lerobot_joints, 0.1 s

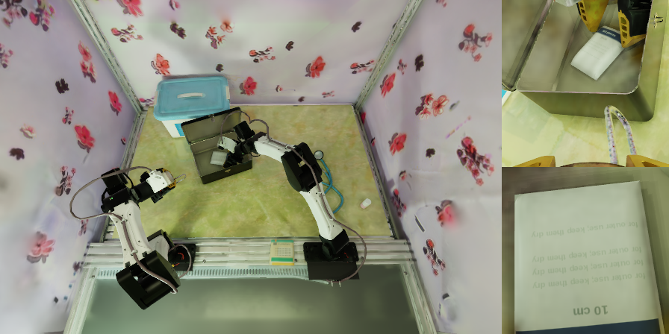R joints 37 139 107 -25 -26 -33, 421 100 18, 12 64 -76, 98 -20 -2, 78. L joints 33 48 37 -47 58 83, 232 285 185, 69 -56 -46, -72 -54 -43, 29. Camera -165 -3 950, 50 -1 -87, -1 -100 0
{"right_j1.pos": 36.7, "right_j2.pos": 138.9, "right_j3.pos": 106.8, "right_j4.pos": -25.5, "right_j5.pos": -25.6, "right_j6.pos": -33.2, "right_grip.pos": 84, "left_j1.pos": 33.2, "left_j2.pos": 48.3, "left_j3.pos": 36.9, "left_j4.pos": -47.3, "left_j5.pos": 57.9, "left_j6.pos": 83.4, "left_grip.pos": 31}

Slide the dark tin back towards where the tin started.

{"right_j1.pos": 35.0, "right_j2.pos": 131.9, "right_j3.pos": 97.6, "right_j4.pos": -20.8, "right_j5.pos": -23.5, "right_j6.pos": -29.2, "right_grip.pos": 83, "left_j1.pos": 33.2, "left_j2.pos": 48.3, "left_j3.pos": 36.9, "left_j4.pos": -47.3, "left_j5.pos": 57.9, "left_j6.pos": 83.4, "left_grip.pos": 21}
